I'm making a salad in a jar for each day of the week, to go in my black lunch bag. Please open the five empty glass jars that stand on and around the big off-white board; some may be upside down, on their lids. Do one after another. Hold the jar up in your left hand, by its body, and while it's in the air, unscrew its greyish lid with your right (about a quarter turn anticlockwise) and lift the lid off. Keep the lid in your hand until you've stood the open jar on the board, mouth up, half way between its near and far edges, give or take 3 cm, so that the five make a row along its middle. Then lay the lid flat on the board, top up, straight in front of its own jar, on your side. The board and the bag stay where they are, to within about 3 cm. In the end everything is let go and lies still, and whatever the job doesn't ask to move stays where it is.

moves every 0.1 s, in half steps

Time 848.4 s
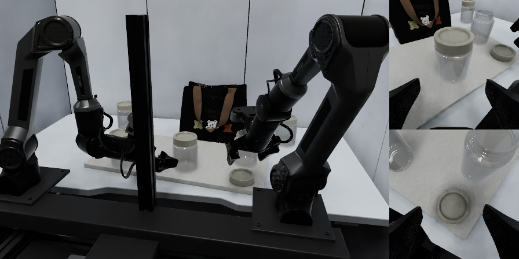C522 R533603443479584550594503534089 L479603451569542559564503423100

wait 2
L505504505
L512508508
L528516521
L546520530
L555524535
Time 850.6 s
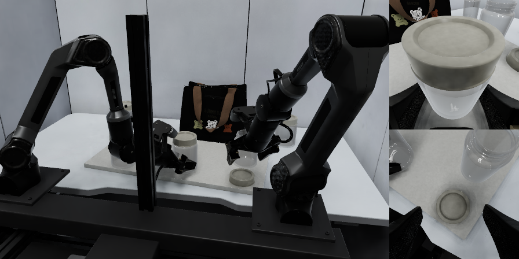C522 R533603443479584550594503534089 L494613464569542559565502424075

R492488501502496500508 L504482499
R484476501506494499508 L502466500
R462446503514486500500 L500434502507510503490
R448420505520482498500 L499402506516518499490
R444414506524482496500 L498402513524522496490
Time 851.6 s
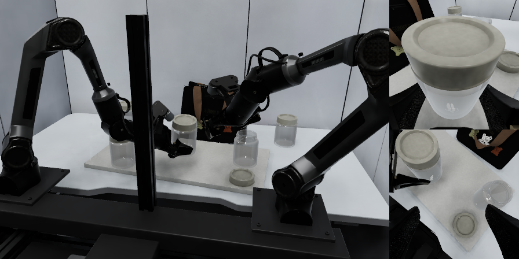C522 R518581444471572563586490551096 L493599466578540548545516412075

R460438503522492496500 L499438506523526494490
R460436503524492496500 L497428509528532497490
R460436501524494496500 L497422509530536499490
R458434501528494495500 L499416504535540502490
R458434503528496497500 L503410506536540500490
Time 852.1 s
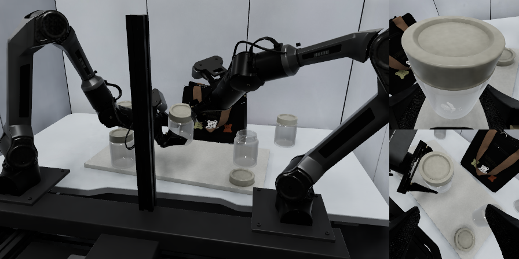C522 R508567445467561572581479555096 L491590468586538534522533408075

R456438504530496495500 L507406505537538502490
R454440504532496494500 L509404503539536503490
R452442504532498494500 L512408498540532505490
R455442508534500496500 L512412498540528505490
R465456508528502497500 L511426496531522503490
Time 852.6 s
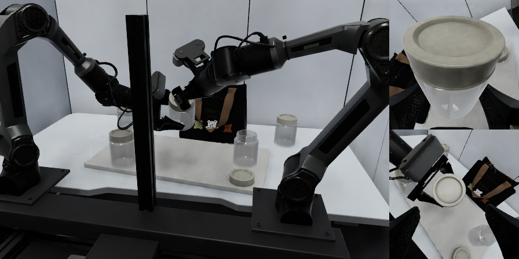C522 R497556445465546582578465553096 L493578469590539522496556417075

R475466508522502498500 L509438496522516500490
R487482506512502498500 L508454497513508496490
R495492505506502499500 L506462499507502493490
R499498504 L504466499502500489490
L506464499502500489490
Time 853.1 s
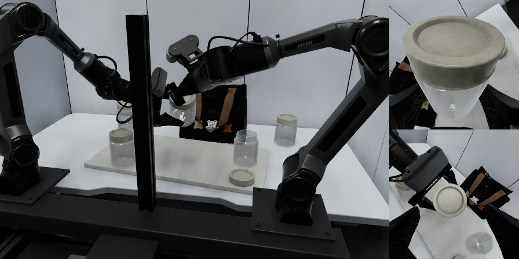C522 R495553446465542584577462551096 L493575469589540520490561422075

L506464499502500489490
L506464499502500489490
L506470499502500489490
L506478497501500492490
L504486497
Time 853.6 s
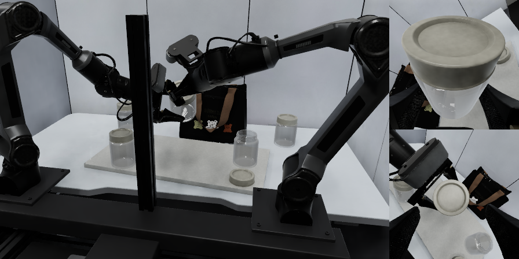C522 R495553447466541585578461550096 L493572469591537520492563422075

L502494498
hold
hold
hold
hold
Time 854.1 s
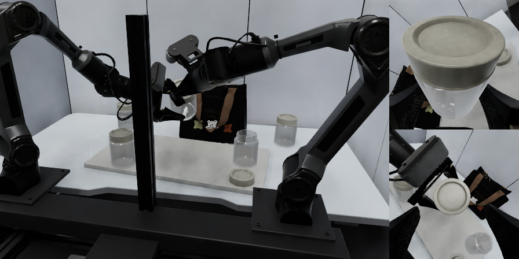C522 R495553447466541585578461550096 L494571469591536520493563423075

R497502505
R494506511
R488512526
R482516538
R479518540
R478518538
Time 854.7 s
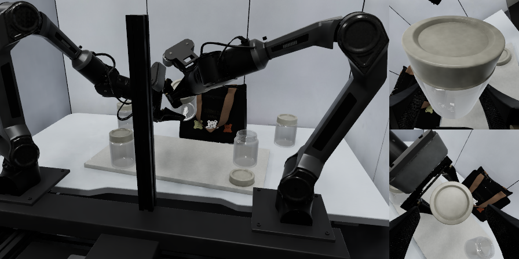C522 R493556452468541585578460549096 L494571469591536520493563423075

R482516534
R485512529
R486508523
R489506518
R492504512
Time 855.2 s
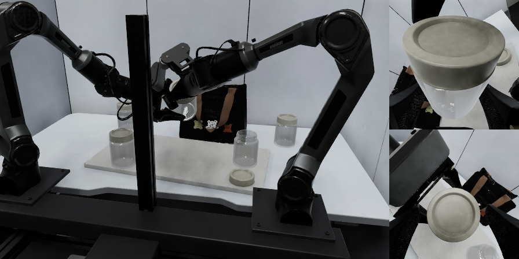C522 R490558457467541585577460549096 L494571469591536520493563423075

R495502507
R496500503498498502463
R498500500498498502463
R498500500498498502477
R496500501498498502488
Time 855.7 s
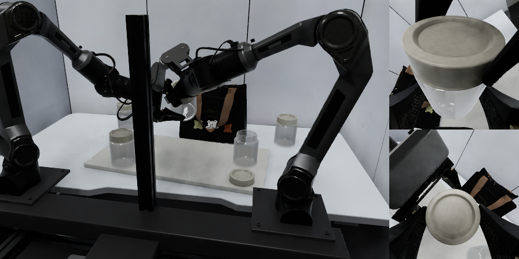C522 R490559458467541585577460549072 L494571469591536520493563423075

R498500500498498502488
R498500500500500500488
R500500500500496498490
R500500500499492494490
R498500498500480486490
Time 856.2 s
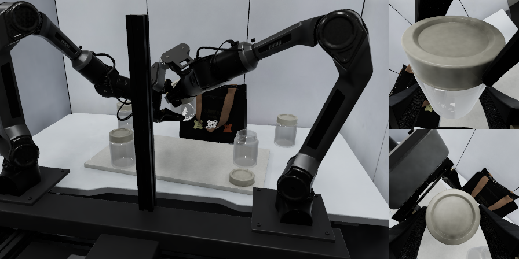C522 R490559459466542584577461551072 L493571469591536521494562422075

R499498496500470476490
R499500494501464469490 L502498498
R497502492502460465490
R497502492504462467490 L502498498504504501490
R497502494505464469490
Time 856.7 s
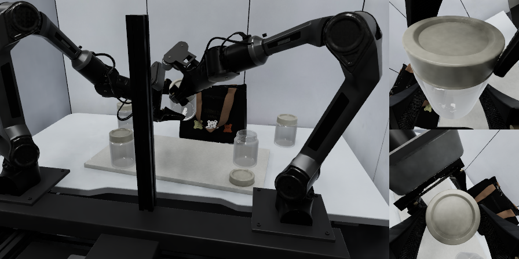C522 R490559458455549575557451566072 L493571469591536521494561421075

R499502494503468473490
R499502496502472475490
R501500496500476480490
R502500498499478482490
R502500498499478484490
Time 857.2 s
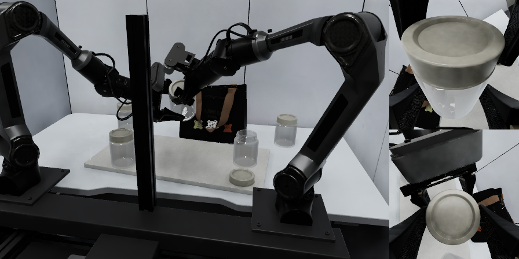C522 R490559458450556566535443575072 L493571469591536520493563422075

R502500498499480484490
R501500496499478482490
R501502496499478482490
R499502496498474480490
R499504496498474478490
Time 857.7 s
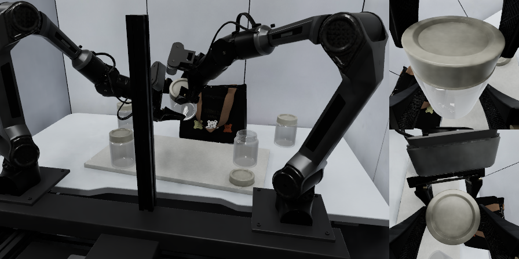C522 R491559457447562558515440578072 L494571469591535520493563423075

R499504496498468476490
R497504496497466474490
R497504496497462472490
R497504496497462470490
R499504496497460470490
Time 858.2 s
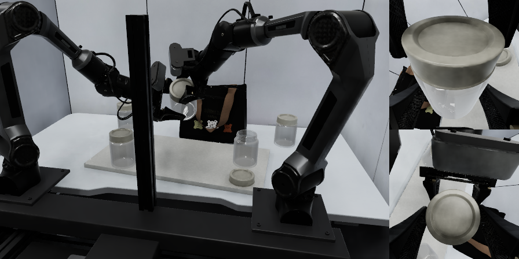C522 R491559457448573544483441579072 L494571469591535520493563422075

R499504496497460470490
R499504496497460470490
R499504496497462472490
R499498492497462472490
R500494490497462472490
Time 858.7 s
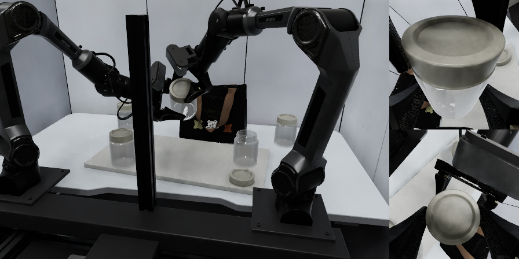C522 R492559457455584529451449571072 L494571469591535520493563422075

R504476477498470478490
R510460466500480486490
R513466469501490494490
R516476477502494498490 L498504502
R517484483 L498504502
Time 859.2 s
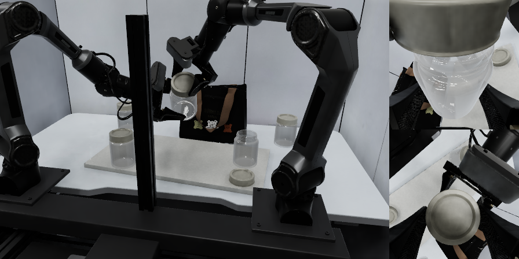C522 R494554454459587525441453566072 L494571468591535520492563423075

R512490486 L498502502
R508496486 L498502502
R504498487 L499502504
R502498486 L499502504
R502498486
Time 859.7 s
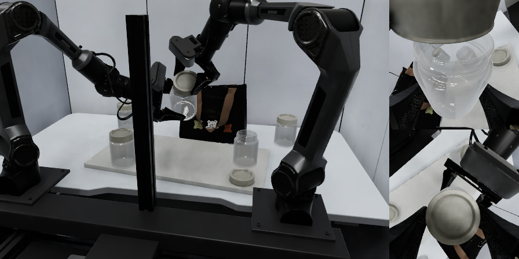C522 R495553454459587526441453565072 L494571468591535520492563423075

R502498486
R500500488
R498502490
R499502494
R499502496
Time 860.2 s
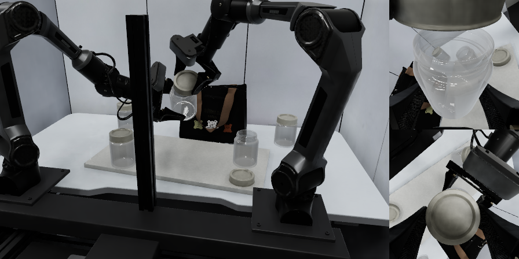C522 R495552453458588525440453565072 L494571468591535520492563423075

hold
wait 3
R505500493498506502490
R509500484499512504490
R519506472494526509490 L507508503494496499490
R526512465492538514490 L511516506489492498490
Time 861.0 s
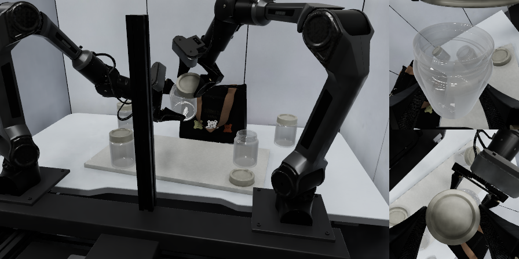C522 R498554448458587524446455571072 L494572469591536521494561421075

R533524468493546516490 L526532512479486496490
R536532473491550516490 L539544513471480495490
R535540482491550516490 L549552516466476492490
R534544486491550516490 L552552519466474492490
R531548492491548518490 L552550519468472489490
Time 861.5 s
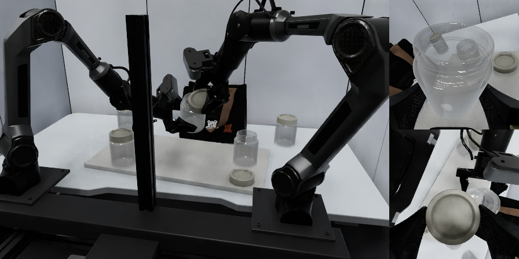C522 R505562440459586530478459588072 L501583472588539527510541409075

R528548495491546518490 L552550517468472489490
R524546500491544516490 L551550515470470489490
R523544502493544516490 L553550515470470489490
R523542506493544516490 L553548515471470487490
R521540506495542515490 L553548515471470487490
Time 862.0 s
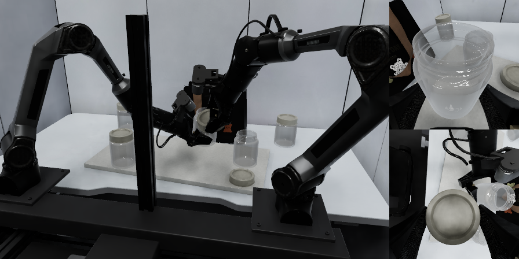C522 R510574436461585534509467594072 L510598476582543538534517407075

R519536507495538515490 L551550511473472486490
R517534507495536515490 L548550510475474486490
R517530507496534513490 L536546506486482490490
R516530507496534513490 L527542503494490491490
R514528510498532513490 L518530501501498494490
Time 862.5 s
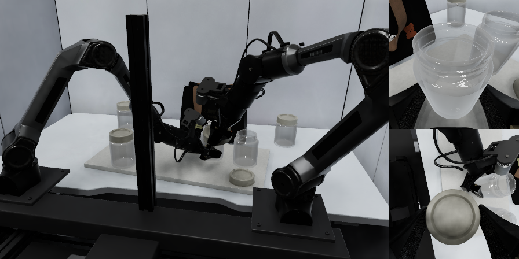C522 R514582435463585537534475591072 L515612478577546544549502413075

R512526510498530513490 L516520497505502493490
R512524508498528511490 L516508497505504493490
R512524508498526511490 L511512494504504497490
R512524508498526511490 L507512493
R510524510500524510490 L505510491
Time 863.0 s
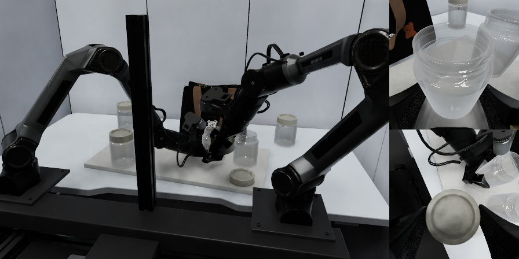C522 R516588434464584540552483583072 L517613479578542546550501414075

R510524510498524511490 L504510489500504502520
R510526510497524509490 L504510489500504502520
R512530508495524509490 L504510489500504502513
R512532508495524509490 L504508489502506502500
R512534508495522509490 L498500486
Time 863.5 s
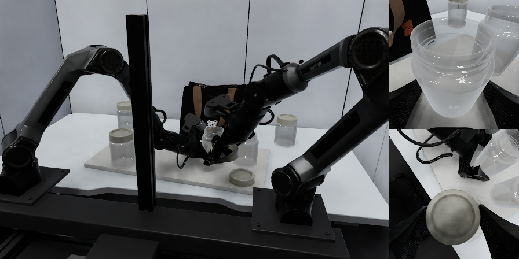C522 R519594434466584543567490574072 L517614479578543546550501414093

R512532508495522509490 L491490485
R512532508495522509490 L474476478
R509532506494524509490 L460460470
R506530509494524509490 L454446468
R500528512494522509490 L451442466
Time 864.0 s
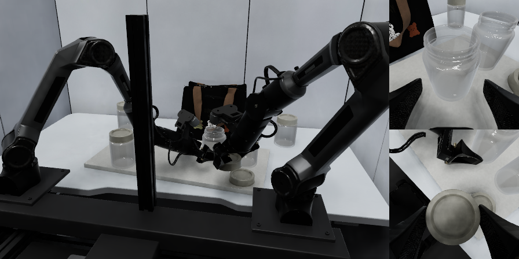C522 R521600434468584543578498562072 L510609475578543545550501413093

R488516522497514509490 L448440471502504502507
R477504529499506508490 L445440475504504501507
R467496534503500508490 L442442482505508503500
R461488541505498507490 L435448489507508505500
R456494550507496507490 L428452492507510507500
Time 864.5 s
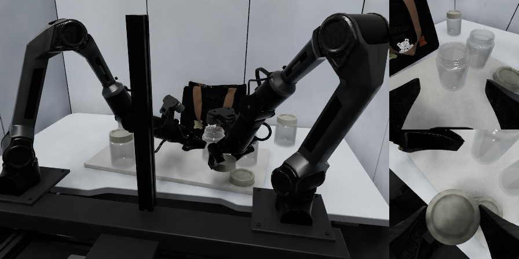C522 R517602438467584542581503558072 L500596471580541544546504411100

R455502555507496505490 L424454495507510505500
R456506550505496505490 L430460494507510505500
R461518556 L427462491507508505500
R464528561504500499490 L423464489509508505500
R470530562 L425468489509508505500
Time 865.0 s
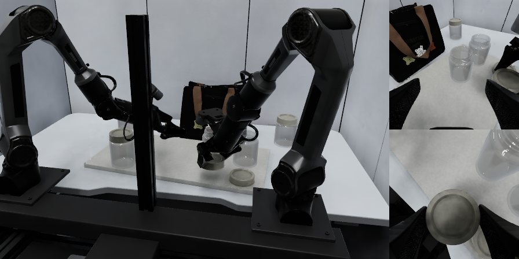C522 R510607447465584541581504559072 L486587470582539542542509409100

R479536552 L423472487509508505500
R485542541504502497490 L418474486509508503500
R490542534 L422478485509506503500
R492534526 L420482486508504501500
R494528521506500499490 L418484484508504501500
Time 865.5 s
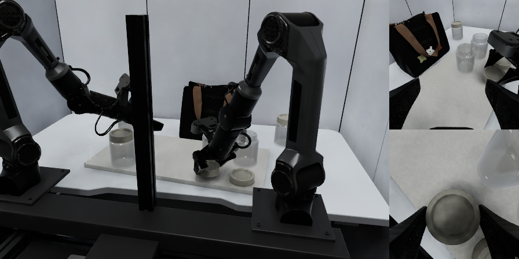C522 R508615451468585541581503558072 L470581469583537541539515409100

R495522517506500501490 L424486483508504501500
R494514513 L426490483508502501500
R496506511 L426494483508500501500
R497504507504500499518 L422500483508498501500
R497504505502500500518 L422504481506496501500
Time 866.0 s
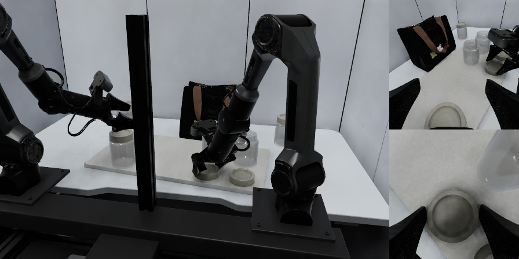C522 R508617453468585543582502557082 L454578468583534545540520411100

R497504505502498500513 L424512481505496503500
R499504504 L425518479503496504500
R500488502 L434534481497500505500
R502474498 L442546482491504504500
R505446491500498502500 L457566487484512503500
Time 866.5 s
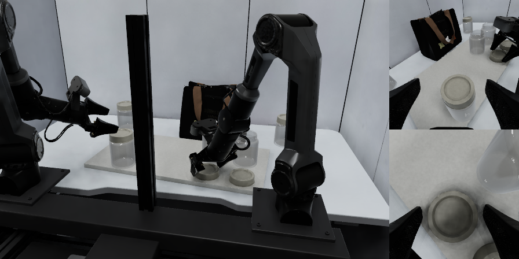C522 R508615453467584543581502558089 L439583467581535547543520412100

R510426486 L468578489480518502500
R511422484498498502500 L477576494480520502500
R508444488 L483566497484518501500
R505466493 L489556496488514500500
R504482497 L493548493490512500500
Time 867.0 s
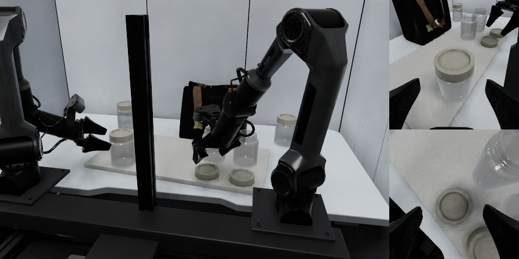C522 R509605450466584542580503559089 L436597467586540533533507406100

R502486500 L495538495492510499500
R502486502 L497532494494510499500
R501486504 L499526492496508501500
R501486504 L499524492496508501500
R501488504 L499516492496506501500
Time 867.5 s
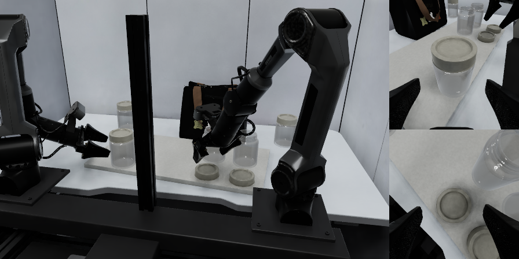C522 R510604450466584542580503559089 L435603467587541527528503404100

R500488502 L497516494
R500490502 L497518492496504501500
R501490504 L499522492494504501500
R501492504 L499518492
R500496502 L499512492
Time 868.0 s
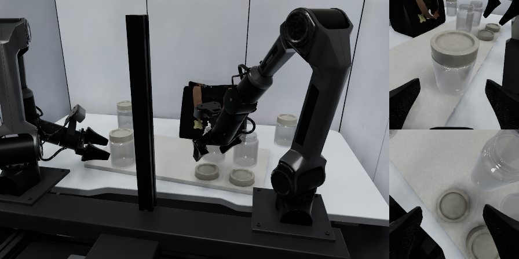C522 R510603450466584542581503559089 L435605467588540525527501404100

L497508492
L497508492
L497508492
L499508492
L499506494
L499504496
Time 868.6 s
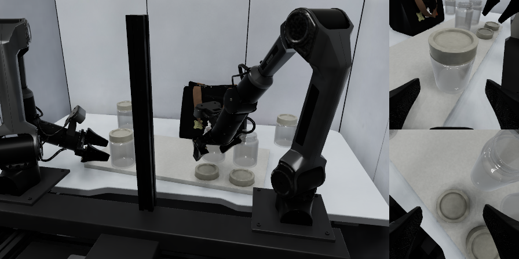C522 R510603450466584542581503559089 L435606466588541524526501403100

L499502496
hold
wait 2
L506504501
L511510504
L526518510
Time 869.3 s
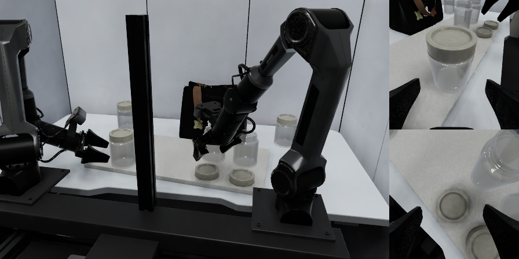C522 R510603450466584542581503559089 L436607466588542523525501403100

L537524514
L542524517
L540522519
L536518520
L534516518
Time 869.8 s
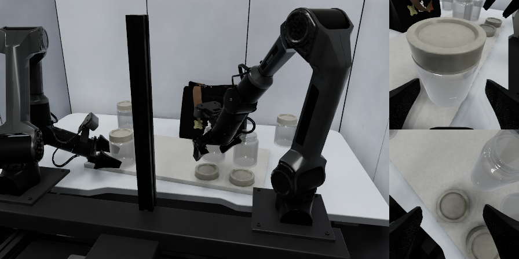C522 R510603450466584542581503559089 L444612467588543522525499403100

L527510517
L523506516
L517500513
L510496512
L506494509503498495463
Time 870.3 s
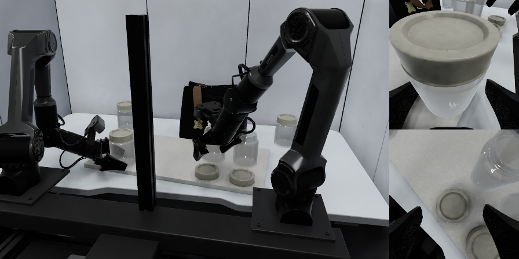C522 R510603450466584542581503559089 L447614468587543522525500403093

L504492509503498495463
L504492509504498497477
L503494508504498497489
L503494508502498498489
L503494506502500498489
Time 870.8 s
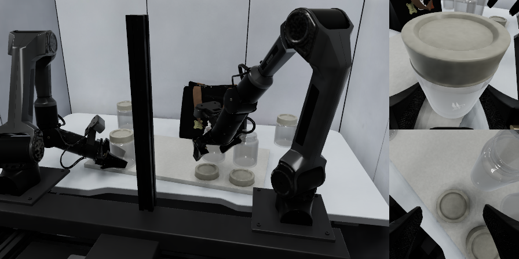C522 R510603450466584542581503559089 L447614469587543523525500403075

L503480504
L503464504
L513438502506502499490
L522422496510506500490
L521434494508508501490
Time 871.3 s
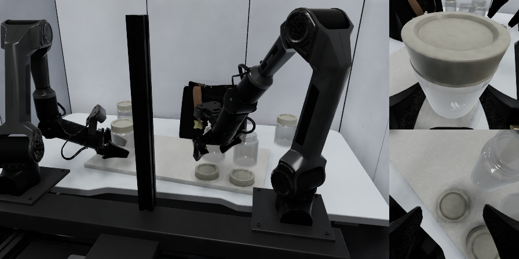C522 R510603450466584542581503559089 L449605471588541525525505403075

L535448490513510502490
L547454488517512503490
L557452490523514504490
L560450497525512502490
R498486498502500500507 L562448505527512501490
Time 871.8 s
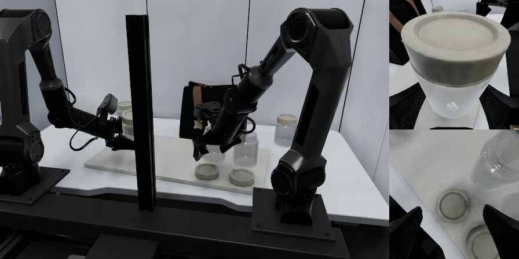C522 R510603450466584542581503559091 L459596468589541520514517402075

R493474497506498501507 L561444510527510501490
R489448496512496500500 L557446510527508501490
R483428493518494499500 L555448511525508502490
R483430495518494497500 L543456511520504500490
R483428495522496496500 L541456511520504500490
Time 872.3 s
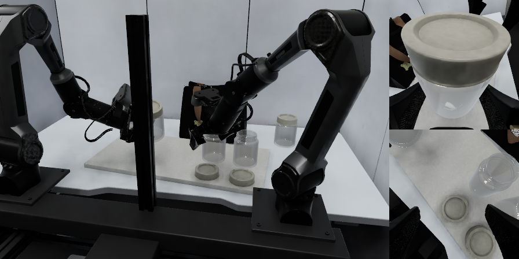C522 R507592449465579549579497561095 L471589468590540518505532405075

R481424493524496496500 L540456509520504500490
R480420491526498497500 L540454509522504500490
R481416493528498497500 L542452509522504498490
R480414491530500497500 L544452508522504498490
R480414491532500496500 L544452508522506498490
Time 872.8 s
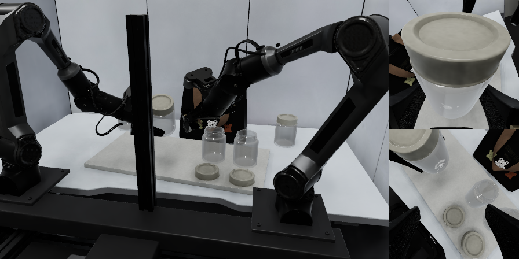C522 R503576447465570562577484562095 L479584468590540518499543410075

R481412493536502498500 L546448508524506498490
R481416493536502498500 L544446508524504498490
R483424495532504498500 L540448509522504498490
R490448500522504500500 L526458510514500498490
R492456501520504500500 L524460510513500496490
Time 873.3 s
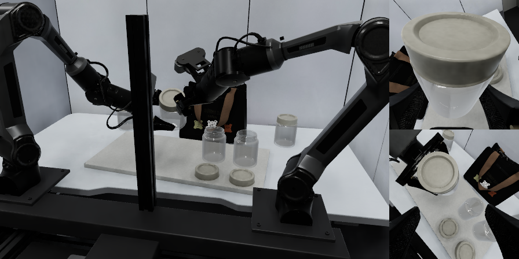C522 R499563446465556575577471557095 L487579468590539518494553416075

R490460502520502500500 L524460508513500496490
R488458500520502500500 L526458508513500496490
R490462502518504499500 L524460508511500496490
R492468501516504499500 L520462509509500496490
R494474503514502500500 L516464509509500496490
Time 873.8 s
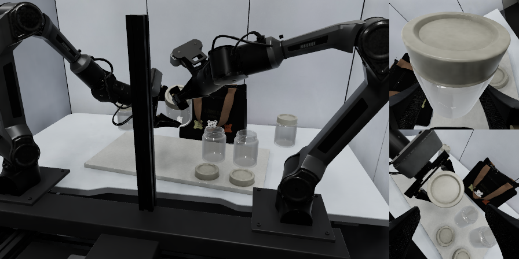C522 R497556446465548581577466554095 L491576468591538518492558419075

R495484505510502498500 L512468508507498495490
R491482506512502498500 L513468506509500496490
R487478504516504497500 L517466505511500496490
R489482504512504498500 L516466507509498496490
R493488505508502499500 L509470506505498495490
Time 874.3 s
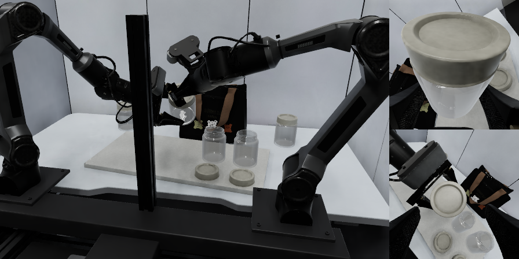C522 R495553446466542584578462551095 L493574467591538518490561422075

R497494505 L506472509503498495490
R497498505 L504474509503498495490
R497498505 L503474508503496495490
R497498505 L501476508503496495490
R498498502 L501478506
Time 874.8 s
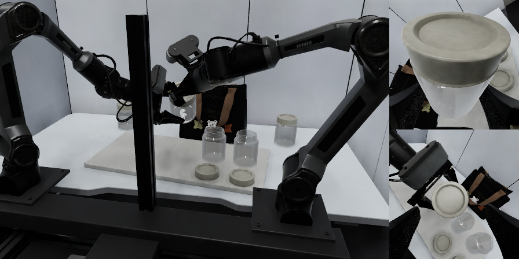C522 R495553446466541584577462550095 L494573468591537519491562422075

L503482504
L500490502
hold
hold
hold
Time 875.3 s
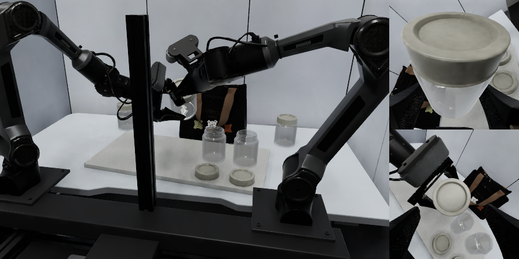C522 R495553447466541585578461550095 L494571469591536520493563422075

hold
hold
R495504507
R491508516
R483514531
R477518543
